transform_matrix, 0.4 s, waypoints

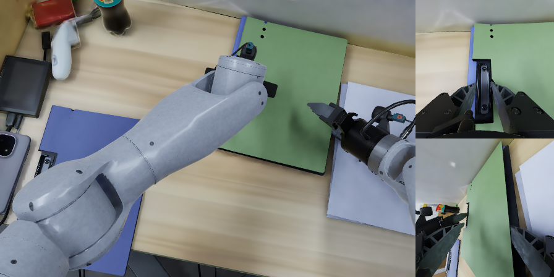R 499 -213 50, 60 63 -49, -9 -56 -82, 77. L 567 -51 30, 51 -4 -86, -15 -99 -4, 29. Camera 142 -22 874, 33 3 -94, 10 -100 0
right matrix: 0.795 -0.090 0.600 0.499 -0.538 -0.560 0.629 -0.213 0.279 -0.823 -0.494 0.050; gripper: 0.077
left matrix: 0.849 -0.149 0.507 0.567 -0.147 -0.988 -0.045 -0.051 0.507 -0.036 -0.861 0.030; gripper: 0.029

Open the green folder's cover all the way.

right matrix: 0.794 -0.086 0.603 0.500 -0.540 -0.556 0.632 -0.212 0.281 -0.827 -0.488 0.054
left matrix: 0.849 -0.148 0.508 0.568 -0.145 -0.988 -0.044 -0.050 0.508 -0.036 -0.860 0.030; gripper: 0.041
